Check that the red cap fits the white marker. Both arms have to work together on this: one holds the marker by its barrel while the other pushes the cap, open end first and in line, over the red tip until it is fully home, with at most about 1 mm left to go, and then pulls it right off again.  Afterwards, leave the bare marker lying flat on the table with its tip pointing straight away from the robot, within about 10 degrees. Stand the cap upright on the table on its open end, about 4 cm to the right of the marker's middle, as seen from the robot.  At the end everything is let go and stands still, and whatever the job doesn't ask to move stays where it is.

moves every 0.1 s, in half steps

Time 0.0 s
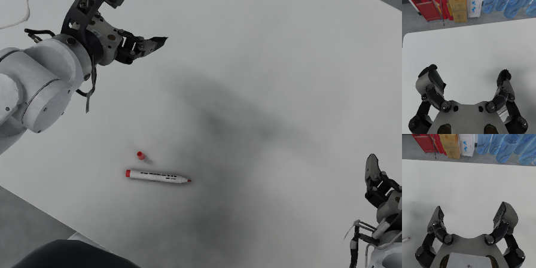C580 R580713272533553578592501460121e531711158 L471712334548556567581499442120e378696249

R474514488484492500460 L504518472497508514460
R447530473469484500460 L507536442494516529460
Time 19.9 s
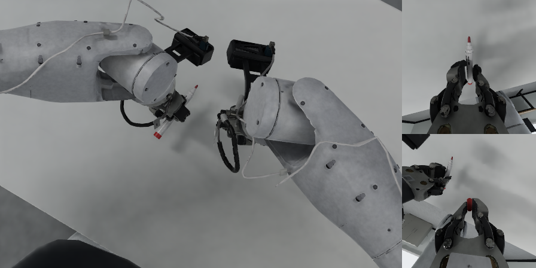C580 R512728291478596514597524492011e570658218 L486751301516599496580485442013e401665296

L502536503499472522490
L501544502499482514490
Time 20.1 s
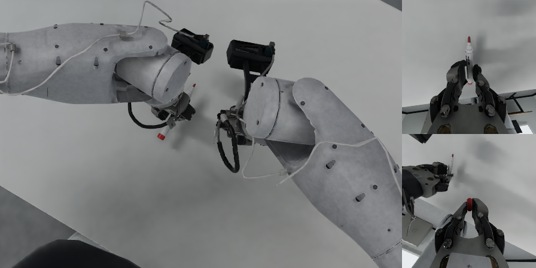C580 R512728291478596514597524492011e570658218 L486753302510599497585489448013e405667296

L499542498499492505490
L499534498
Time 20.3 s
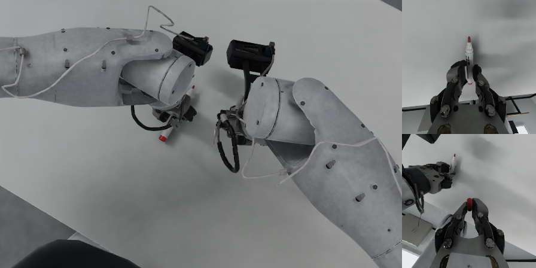C580 R512728291478596514597524492011e570658218 L486758302508600497587491451013e407669295

L499518498
L501508497
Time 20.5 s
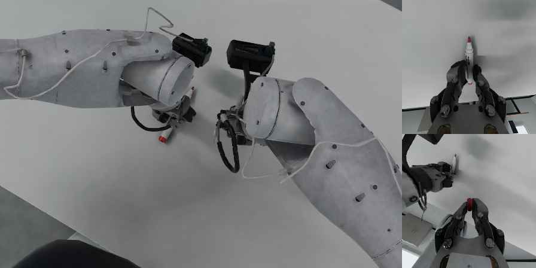C580 R512728291478596514597524492011e570658218 L486760302508600496587491451013e407670295

hold
hold
L500500500500500500519
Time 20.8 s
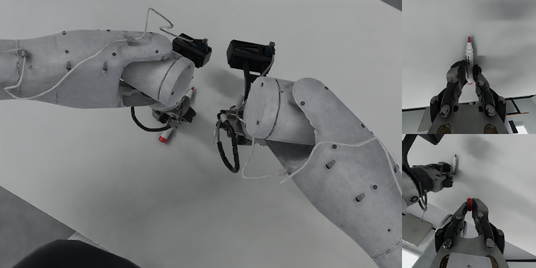C580 R512728291478596514597524492011e570658218 L486760301508600496587491451013e408670295

L502500499500500500519
L500500500500500500515
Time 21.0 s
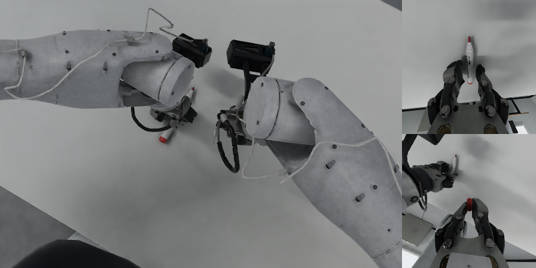C580 R512728291478596514597524492011e570658218 L486760301508600496587491451028e408670295

hold
hold
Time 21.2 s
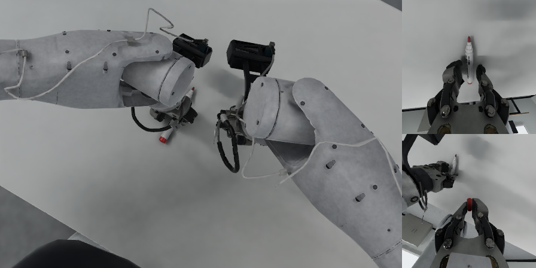C580 R512728291478596514597524492011e570658218 L486760301508600496587491451030e408670295

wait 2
L490466506503500493500
L479432512505500485500
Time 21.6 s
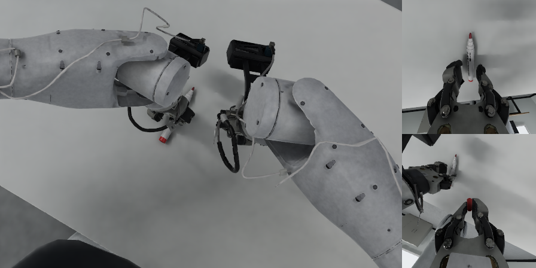C580 R512728291478596514597524492011e570658218 L484756302511599497586489451030e403668295

L448420538509500472500
L421428554510500462500
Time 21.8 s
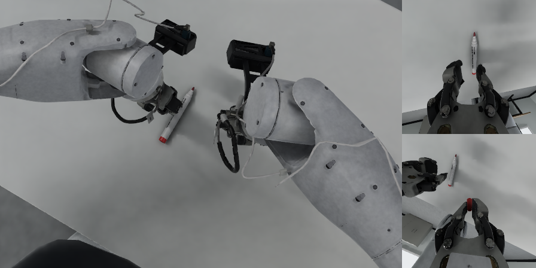C580 R512728291478596514597524492011e570658218 L482750304519598499585483450030e395665295

R482524509496500493490 L405450555508498467500
R464550517492500486490 L416464546508498474500
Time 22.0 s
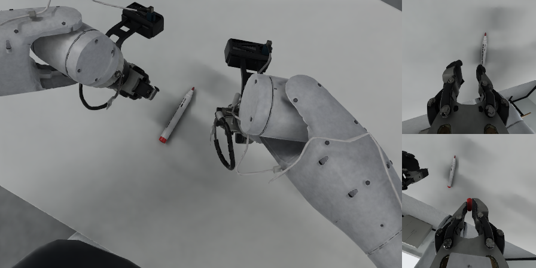C580 R511730292480597514597522491011e568658220 L472745310532595502582474449030e380660290

R439572522487498478490 L440472531504498484500
R431580529482498469490 L456476524504498491500
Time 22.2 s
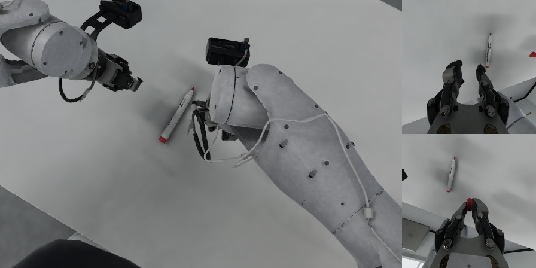C580 R506737294487599509598514490011e560659226 L465742314538592504581469450030e372656287

R438582525485498474490 L481486511
R455578522491500482490 L491496505
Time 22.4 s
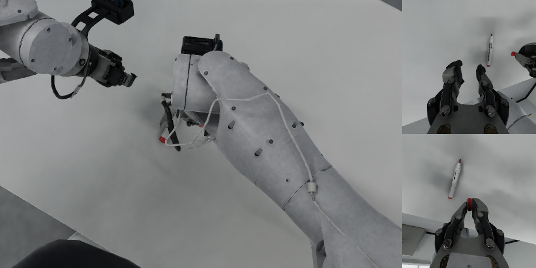C580 R498746297498600503600503491011e543662234 L462740315540592505580468449030e370654285

R478572511495502491490
R484562505
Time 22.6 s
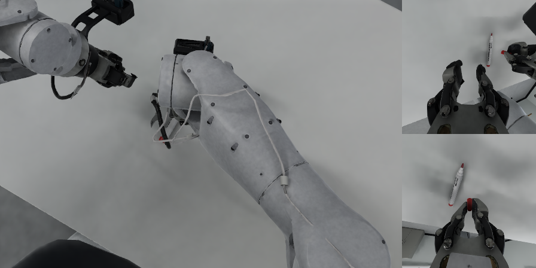C580 R496753298500600502600500490011e537665236 L462740315540592505580468449030e370654285

R497546502
R497532499
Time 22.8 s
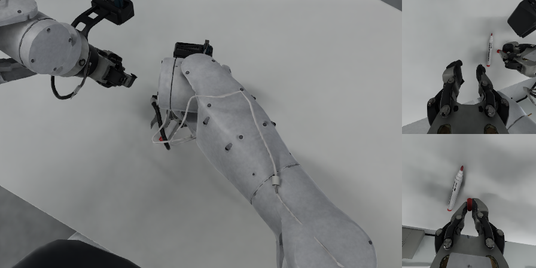C580 R495757298500600501600500490010e534667235 L462740315540592505580468449030e370654285

R500516500
R500506500
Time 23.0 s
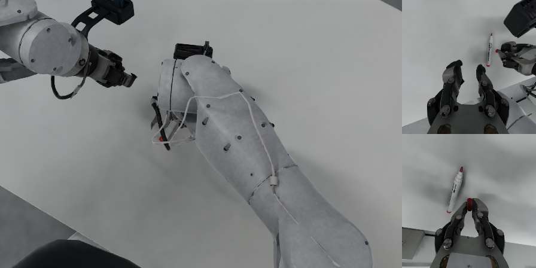C580 R495758298500600501599500490011e534668235 L462740315540592505580468449030e370654285

hold
hold
R500502500499498498520
